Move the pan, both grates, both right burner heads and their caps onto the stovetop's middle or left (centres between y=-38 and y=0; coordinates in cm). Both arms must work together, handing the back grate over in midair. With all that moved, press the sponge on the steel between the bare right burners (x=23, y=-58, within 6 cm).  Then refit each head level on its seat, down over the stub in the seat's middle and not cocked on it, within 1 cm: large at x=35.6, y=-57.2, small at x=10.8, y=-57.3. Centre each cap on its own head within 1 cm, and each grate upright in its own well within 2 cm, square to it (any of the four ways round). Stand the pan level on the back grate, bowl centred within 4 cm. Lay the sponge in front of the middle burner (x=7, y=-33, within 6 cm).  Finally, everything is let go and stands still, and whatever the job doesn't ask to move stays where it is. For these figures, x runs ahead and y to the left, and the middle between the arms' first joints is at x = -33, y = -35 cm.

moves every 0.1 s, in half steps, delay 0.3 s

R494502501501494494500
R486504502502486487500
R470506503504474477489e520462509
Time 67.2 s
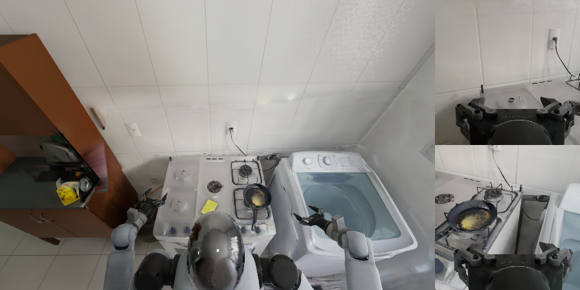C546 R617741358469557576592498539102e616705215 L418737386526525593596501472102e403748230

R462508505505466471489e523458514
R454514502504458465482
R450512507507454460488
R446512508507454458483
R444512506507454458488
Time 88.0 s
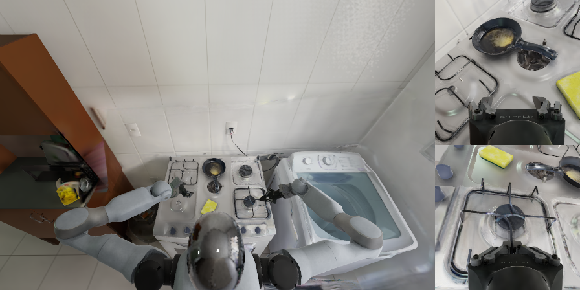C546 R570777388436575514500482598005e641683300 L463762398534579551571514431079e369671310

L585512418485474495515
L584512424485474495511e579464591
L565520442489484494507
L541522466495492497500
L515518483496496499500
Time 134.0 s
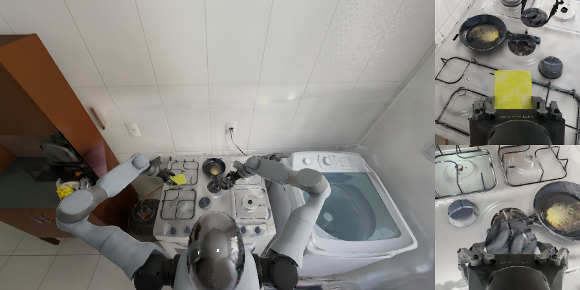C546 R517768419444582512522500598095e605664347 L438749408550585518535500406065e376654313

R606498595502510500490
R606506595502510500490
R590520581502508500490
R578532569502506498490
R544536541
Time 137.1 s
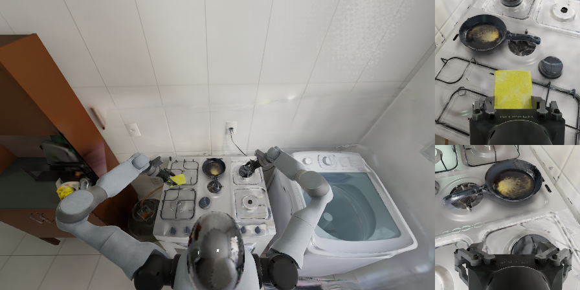C546 R542766433445582517528499596101e610668344 L438749408550585518535500406065e376654313

R403504402498492500500e512500490
R399502404500490502500
R401504402498490500500
R401506404498492500500
R399506402500490500500
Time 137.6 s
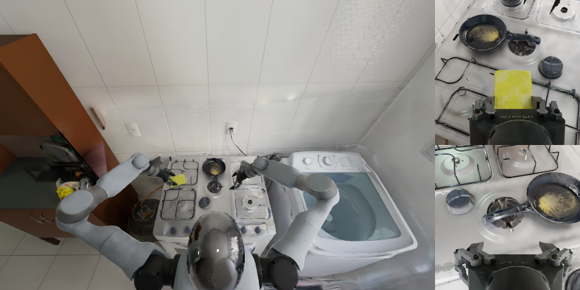C546 R518768410444582513521499598101e612665342 L438749408550585518535500406065e376654313

R409512411498490500500
R416516420498492500500
R442520447
R459520463
R483512485e480492512
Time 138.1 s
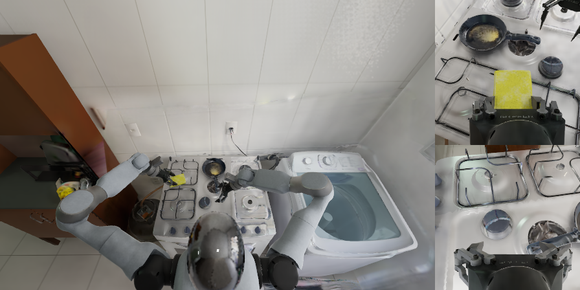C546 R495769390443582510516499599101e608664345 L438749408550585518535500406065e376654313

R494506491e487486504
hold
hold
hold
hold
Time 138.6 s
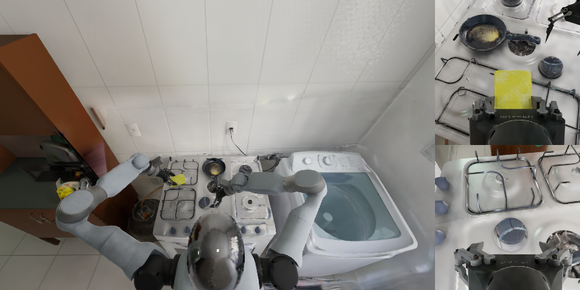C546 R490772386443582508515500599101e603665348 L438749408550585518535500406065e376654313

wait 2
R490514500
R482526503
R472544503
R465552508
R466548504
R472538505
R481526506e474512515
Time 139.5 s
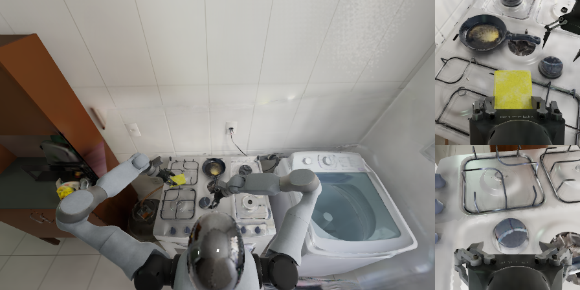C546 R485780386443582509514500599101e598668352 L438749408550585518535500406065e376654313

R485522505e478508512
R495514505500498500464
R498508502500500500464
R501504504500500500473
R502504500500500498486
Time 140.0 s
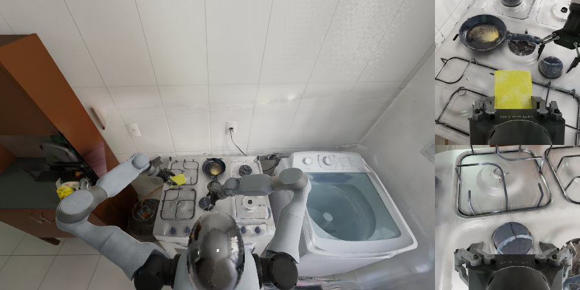C546 R480786387443582508514500599093e592672356 L438749408550585518535500406065e376654313

R502504500500500498486
R502504500500500498486
R502504500
R502504500
R502502500
R502502500
R502504500
R502502500
R502502500
R502502500
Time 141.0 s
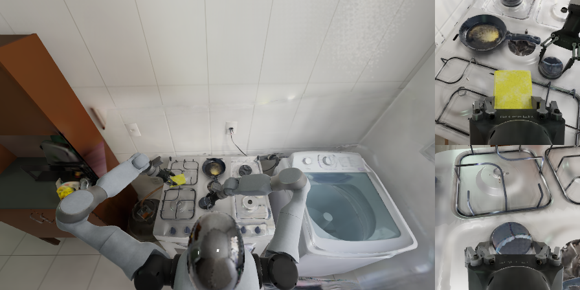C546 R479786387443582508514500599080e592671356 L438749408550585518535500406065e376654313

R502502500
R502492500
R502480500
R510464498 L515500493
R513452502 L532502484
R532452507 L565504468500504500500
R550456505 L588504456
R574468505 L610506444498506500500
R586472503 L617506438498508500500
